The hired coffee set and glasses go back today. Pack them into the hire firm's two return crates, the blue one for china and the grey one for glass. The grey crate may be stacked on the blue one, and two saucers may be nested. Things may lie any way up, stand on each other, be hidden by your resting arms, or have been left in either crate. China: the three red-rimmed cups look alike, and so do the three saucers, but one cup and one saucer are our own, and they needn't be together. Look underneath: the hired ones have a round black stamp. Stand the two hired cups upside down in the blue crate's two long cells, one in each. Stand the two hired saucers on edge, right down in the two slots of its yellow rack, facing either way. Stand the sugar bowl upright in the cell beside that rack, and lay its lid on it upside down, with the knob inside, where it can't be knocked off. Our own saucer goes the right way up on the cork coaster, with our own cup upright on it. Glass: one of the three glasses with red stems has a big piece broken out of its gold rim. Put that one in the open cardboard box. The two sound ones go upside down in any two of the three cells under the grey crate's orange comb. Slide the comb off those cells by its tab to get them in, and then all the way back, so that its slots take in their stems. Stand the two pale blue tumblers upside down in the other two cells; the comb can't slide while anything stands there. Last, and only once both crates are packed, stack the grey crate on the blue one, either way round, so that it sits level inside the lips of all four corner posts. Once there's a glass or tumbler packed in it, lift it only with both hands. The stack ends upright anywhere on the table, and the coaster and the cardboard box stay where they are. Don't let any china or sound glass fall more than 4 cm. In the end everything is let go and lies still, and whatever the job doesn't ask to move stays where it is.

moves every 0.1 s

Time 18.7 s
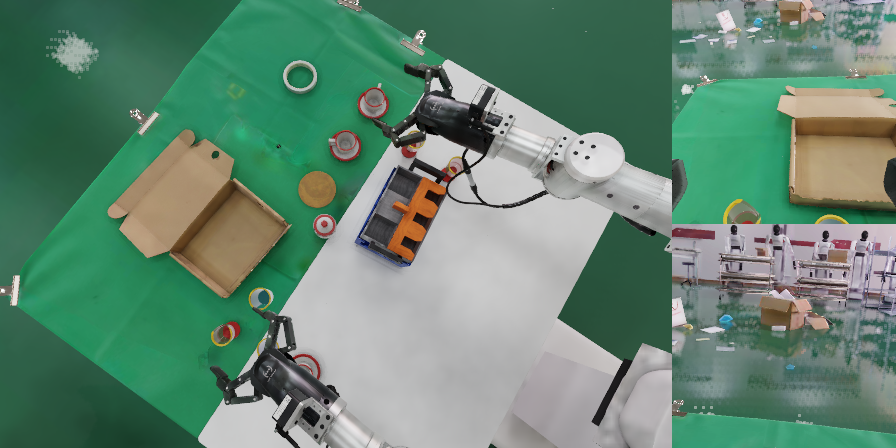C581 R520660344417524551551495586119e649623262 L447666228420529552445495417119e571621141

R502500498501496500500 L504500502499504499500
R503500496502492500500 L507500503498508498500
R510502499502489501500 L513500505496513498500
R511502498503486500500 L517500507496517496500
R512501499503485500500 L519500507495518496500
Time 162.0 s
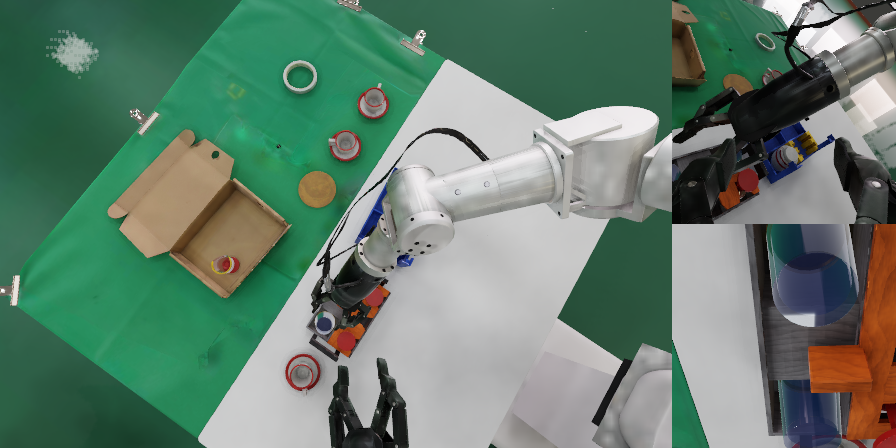C581 R494696229463578450579498438055e588608291 L510645218495541591423556470071e556571101

R507491526502506498500
R506494527502506498507
R506494531502507498507
R507495537502508497505
R506496536501509498505e516499512
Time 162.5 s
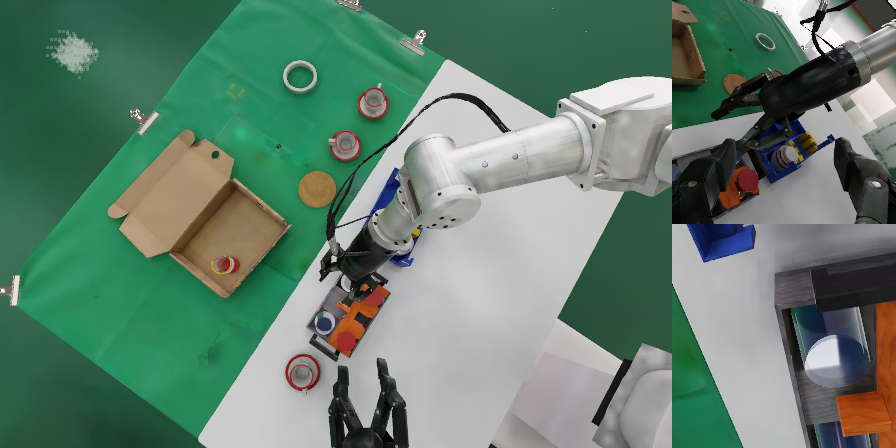C581 R497694243461581456570496429061e594606298 L510645218495541591423556470071e556571101

R506498537502509498500e517500510
R509500534501509497500
R507499534501509498505
R508500536501509498500
R508500535501509498500
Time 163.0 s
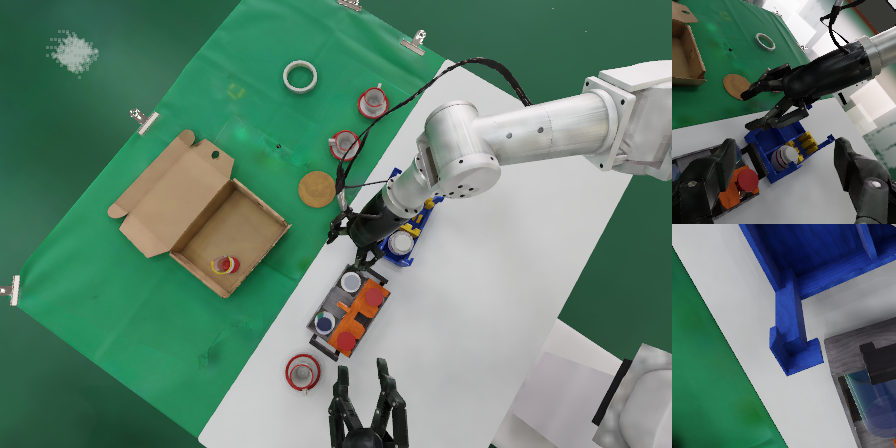C581 R501693263457584466556495417068e603605304 L510645218495541591423556470071e556571101

R508500535501510499500
R508500535501509499500
R508500535501509499500
R507500536501510499507
R508500536501510498507
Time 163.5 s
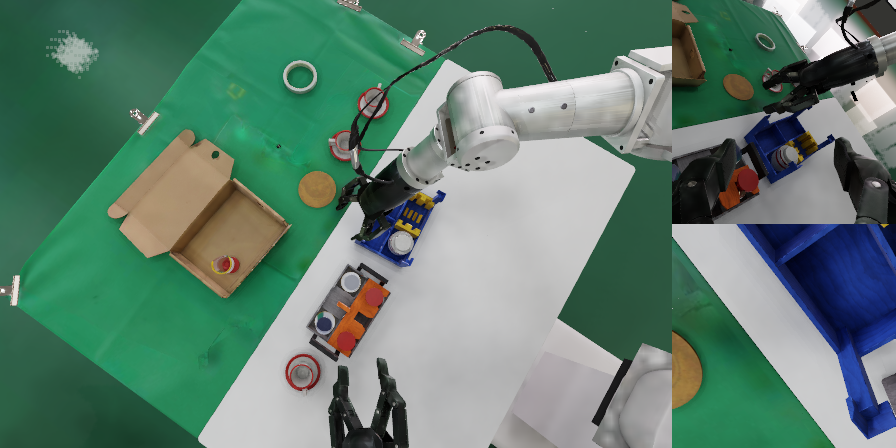C581 R505694281454585476540496409072e610603308 L510645218495541591423556470071e556571101

R508500536501509498505
R508500536502509499500
R507500537501510499500
R507500535501509499500
R507500537501510500500
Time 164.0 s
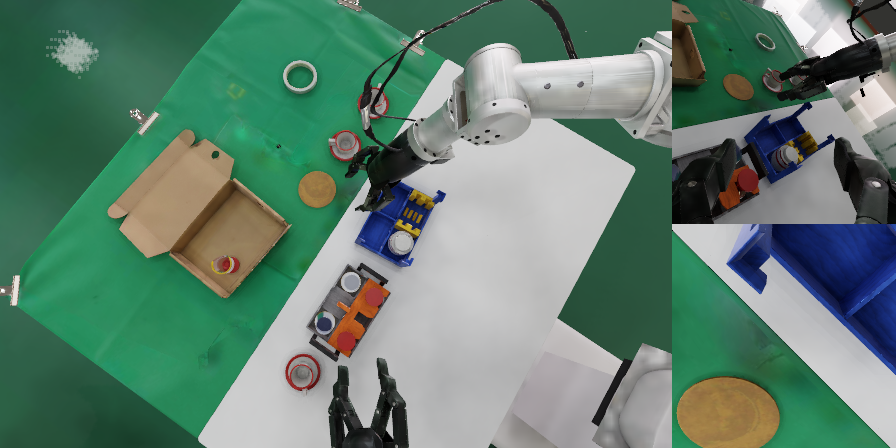C581 R508693299452587485525497403075e615601311 L510645218495541591423556470071e556571101

R508500538501510500500
R509501538501510499500
R508501537501510500500
R508500537501510500500
R509501537501510500500
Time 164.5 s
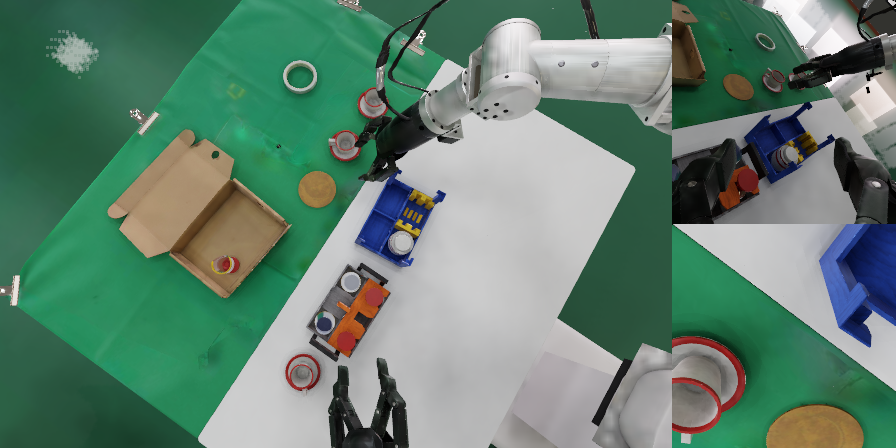C581 R512693316451587494509498400075e620599313 L510645218495541591423556470071e556571101

R505501523501506500500
R505501520500505500500
R505501522500506500500
R506500524501507500500
R504500519500505500500
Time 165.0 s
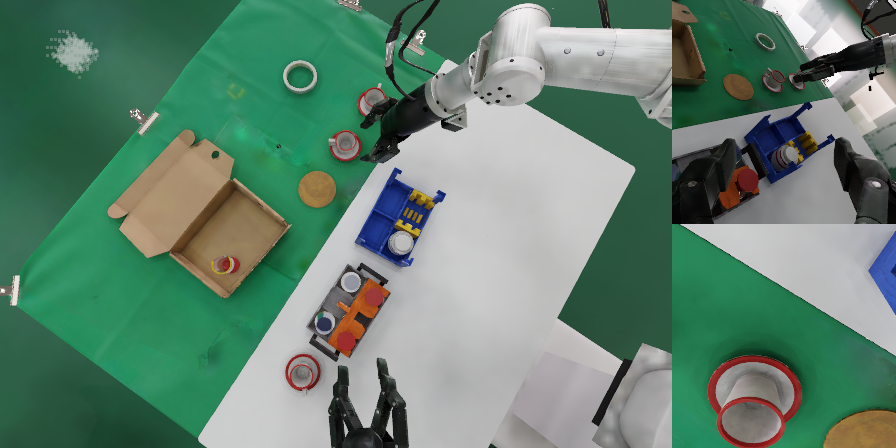C581 R514694328450587500497499400075e621598314 L510645218495541591423556470071e556571101

R504500515500504500500
R502500511501503500500
R501500508501502501500
R502500507
R503500508500502500500
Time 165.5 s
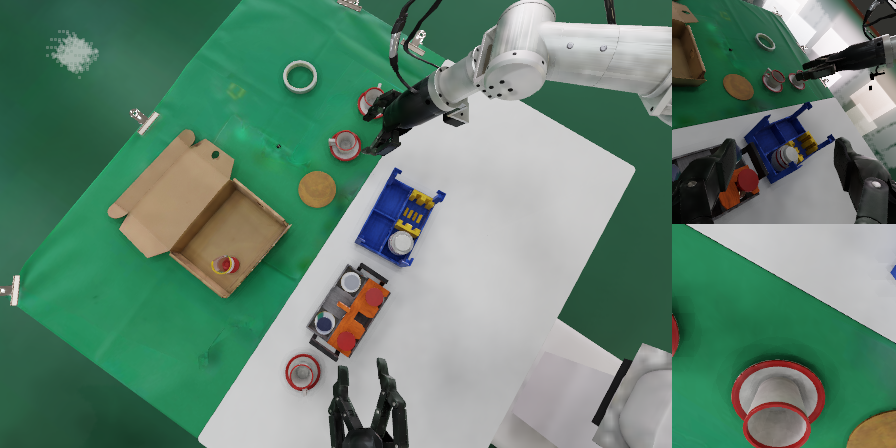C581 R515694333450586503494500400075e622598314 L510645218495541591423556470071e556571101

R502500509500503500500
R502500510
R502500509500502500500
R501499506
R500499503
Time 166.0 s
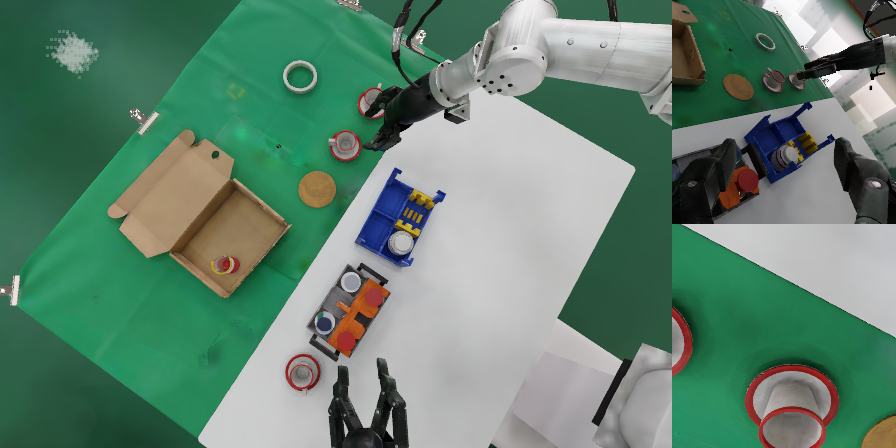C581 R516694336450586504491499400075e622598314 L510645218495541591423556470071e556571101

R500499503
R500499502
R500499502
R500499502
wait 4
R495508501
R490516501
R486524499
R485528500
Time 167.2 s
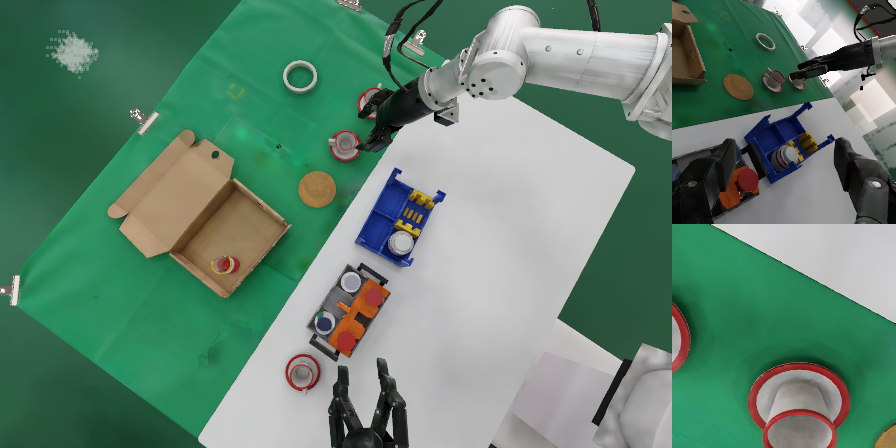C581 R512699337449586505490500400075e617600312 L510645218495541591423556470071e556571101

R486529501
R486529501
R488524501
R490519501
R492515501
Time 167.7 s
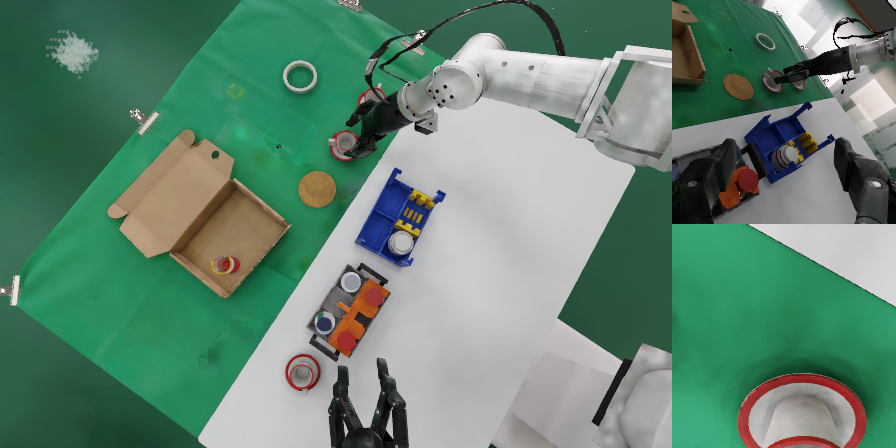C581 R505712338450586504491500400075e603604306 L510645218495541591423556470071e556571101

R493514500
R496508500
R499503500
R499501500500501500465
R498500498500500500465
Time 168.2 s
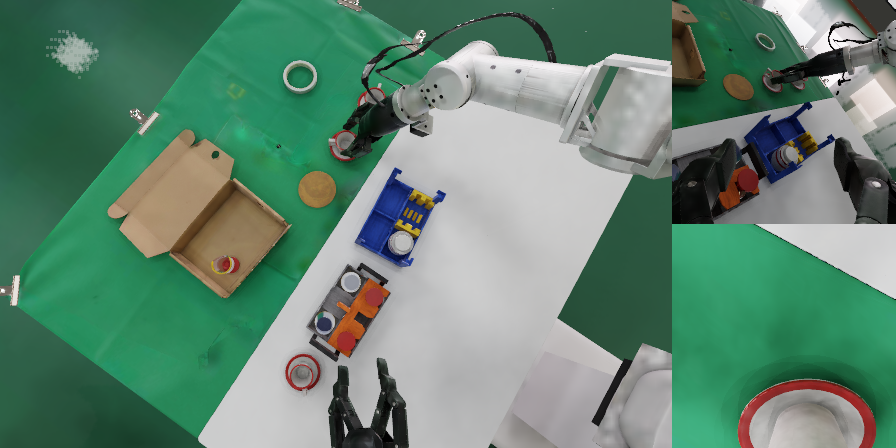C581 R504715339450586505489499401060e598604303 L510645218495541591423556470071e556571101

R499500497500499500475
R499500497500499500487
R500500498500500500487
R500501499500500500487
R501491500 L499498505500501504500
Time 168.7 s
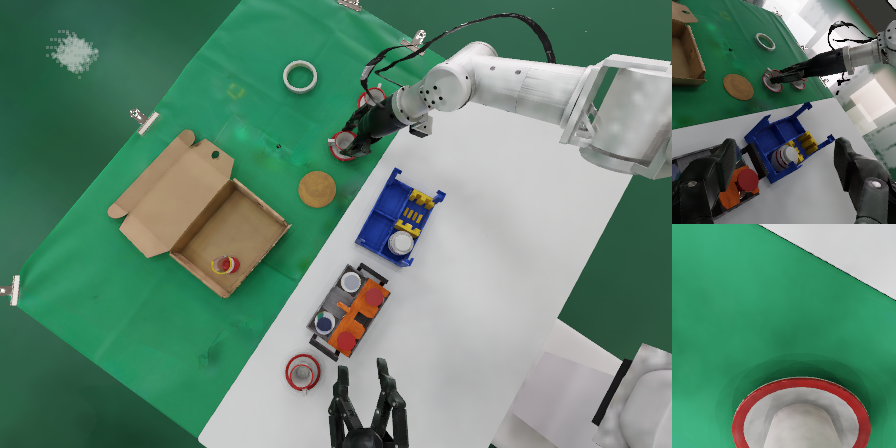C581 R504715338450586505489499401055e599604304 L510645218495541591422555470071e556572101

R501480501 L499497510500503507500
R499472498499501502490 L499493518501506512500
R499471495496503504490 L499491523500509516500
R501473493493505508490 L498489526500509517500
R501474493491508511490 L498489526500509517500
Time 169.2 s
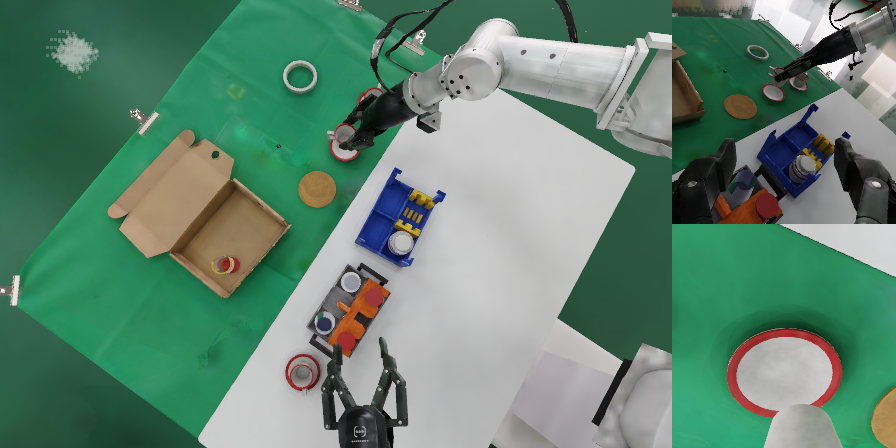C581 R503702337444583502484492402055e609602309 L509643226496541591409536479071e553574103

R503476493490510512490 L499490526500509517500
R502475492490510512490 L499489527501510517500
R503475493489509512490 L499489527501510517500
R502474492489508512490 L498489526501509517500
R504475495489509511490 L499489526501509517496
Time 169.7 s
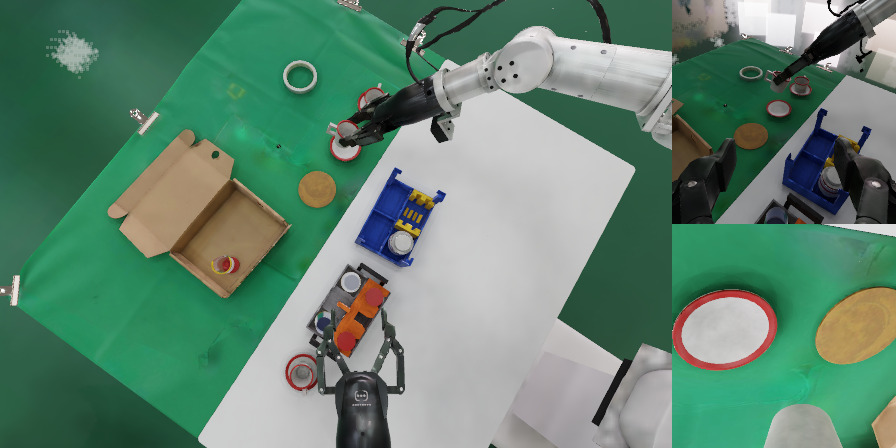C581 R504687332426567498471466411055e628605308 L509638240499540592400503498071e543578106

R503475493488508511490 L499489526501509517500
R503476494487507511490 L498488527501509517500
R504476494487508510490 L498488527501509518500
R504476494487507510490 L498488527501510518500
R503475493486506511490 L499488527501510517500
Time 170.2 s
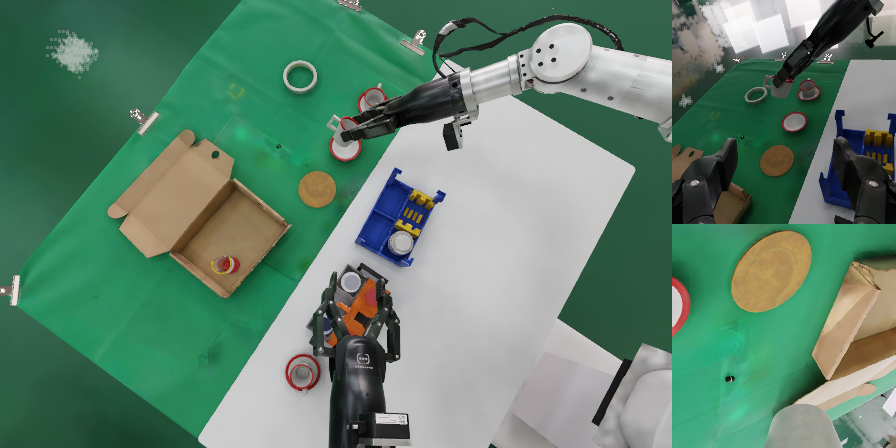C581 R504673329413550494470439426055e637608303 L508634253502540592405471515069e534582112

R503476494485506510490 L498488527502509517500
R504476494485505510490 L499488527502509517500
R503475493486504510490 L499488527502509517500
R503477494485504510490 L498488527502509517500
R503476493485504510490 L498489526502509517500
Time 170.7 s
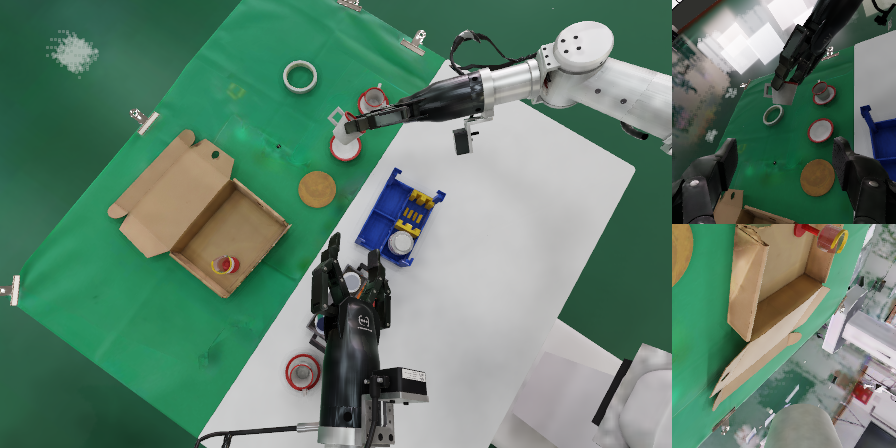C581 R505659325405530490479417448055e641612296 L507630266504539592423442528069e527590121

R503477494484503510490 L498489526502509517500
R503476493484502510490 L499489527502509517495
R503476495484502509490 L499489527502509517495
R503476494484501509490 L499489526502509517500
R503476494484500509490 L499489526502509517500
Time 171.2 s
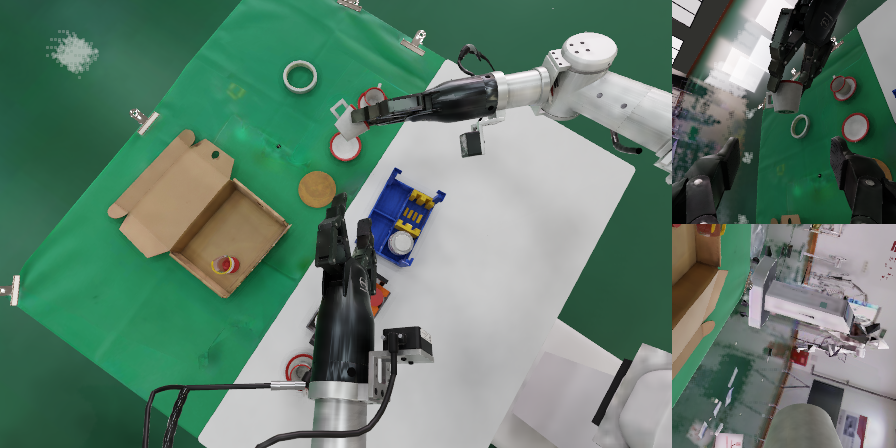C581 R506646322401511487493404473055e641615292 L507626277507538592448423536066e521596132

R503477494484499509490 L499489526502509516500
R502476494484499509490 L498489526503509516500
R501475494484499509490 L498490525503509516500
R501478494487498508490 L499492523502507514500
R501485497491498506490 L499494516501505510500
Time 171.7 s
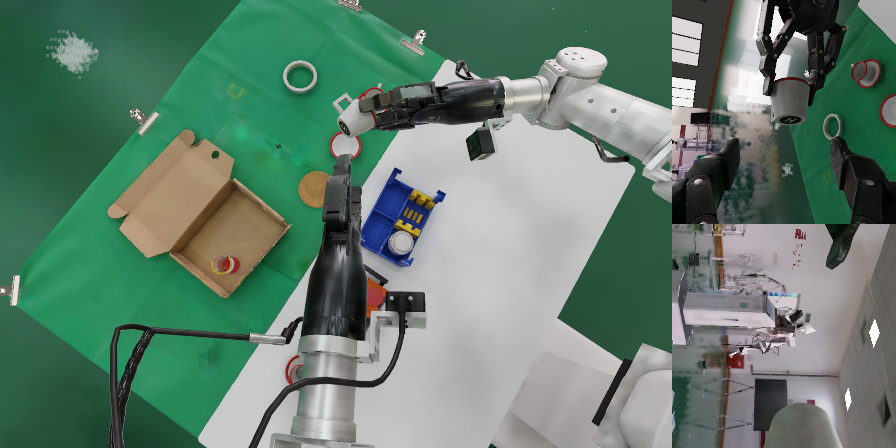C581 R507633318402489484510401502055e637618289 L506622290510537592481410538066e516600145

R501487498492499505490 L500495513501505508500
R500488498492499504490 L499496512501504508500
R500490497494499504490 L500496511501503507500
R500491498495499503490 L501497509501503505500
R501492498495499502490 L501498508500503504500
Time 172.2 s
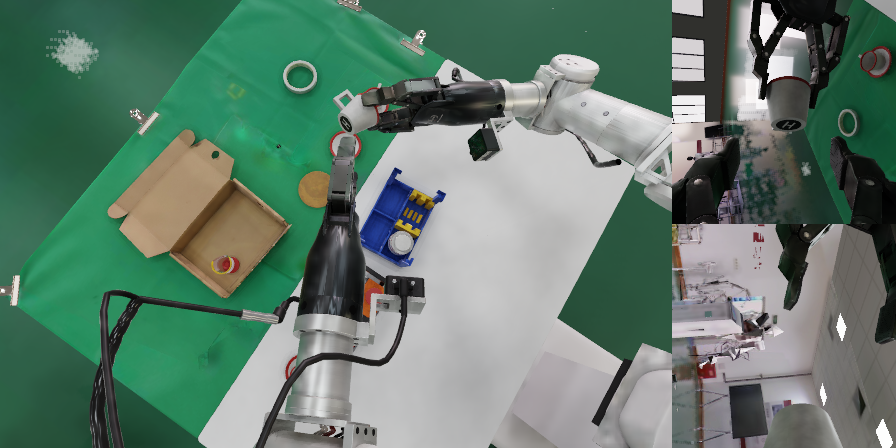C581 R508628317403481484517402513055e635619288 L505620295511537592495408538066e513600150

R501492499496499503490 L500498508500503504500
R500492498496499503490e494503496 L500497508501503505500
R500493499495499503490 L500498507501502505500
R500494500497500502490 L501499505500501503500
R500498500 L501499503
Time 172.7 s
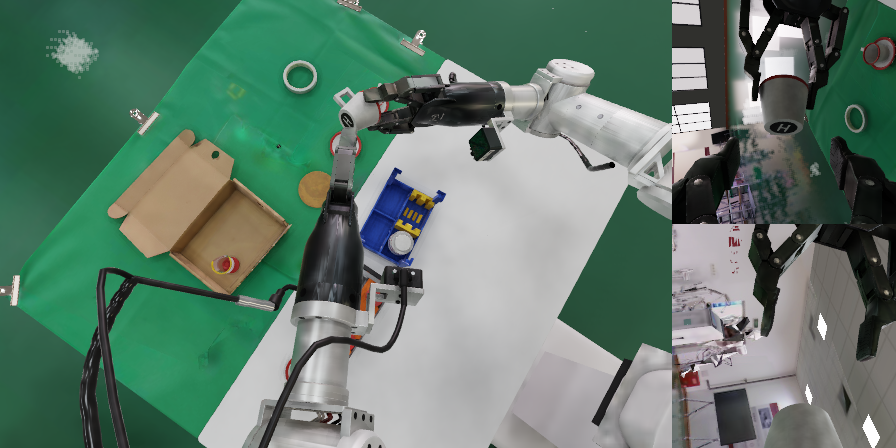C581 R508625316404476484520404520055e633620287 L505619298511537592503407537066e512600154

hold
hold
hold
hold
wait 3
L501503508
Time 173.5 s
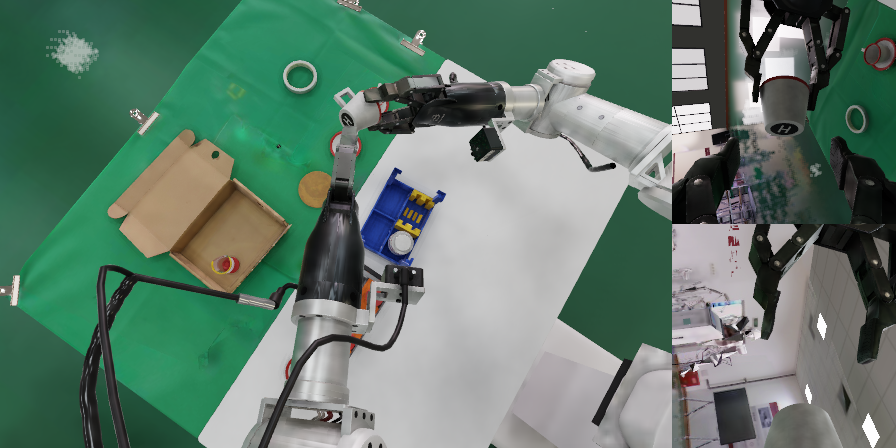C581 R508625316404476485521404520055e634620287 L505619298512537592503407537066e512600154

L502507517500501500500
L504508523
L502509524501501500500
L503508522
L501508519
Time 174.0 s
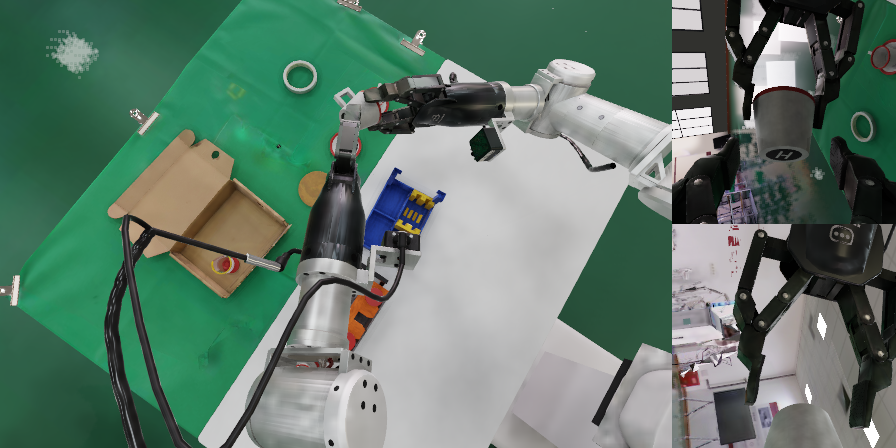C581 R508625316404476485521404520055e634620287 L507624308513537592504407537066e512603164

L500504511
L500501504
L499499501500500500462
L500499500500501500462
L500499500500500500472
